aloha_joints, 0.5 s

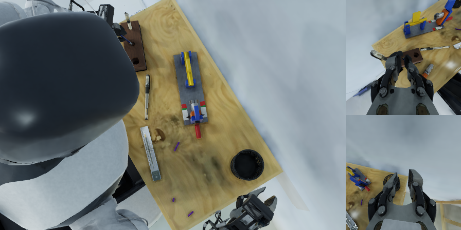R joints -120 -81 122 -126 -61 -34 22, 353 -341 233, 93 25 -28, 26 -97 -2, 28. L joints 135 -74 -106 -119 89 -38 1, 246 257 126, 72 -48 -50, -59 -80 -7, 4. Camera 155 -197 1359, 8 14 -99, 86 -51 0
[2.356, -1.295, -1.849, -2.077, 1.545, -0.660, 0.022, 0.03, -2.092, -1.412, 2.135, -2.197, -1.058, -0.599, 0.391, 0.23]

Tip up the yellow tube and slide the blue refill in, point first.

[2.450, -1.163, -1.940, -2.254, 1.320, -0.744, -0.047, 0.00, -2.092, -1.412, 2.135, -2.197, -1.058, -0.599, 0.391, 0.22]
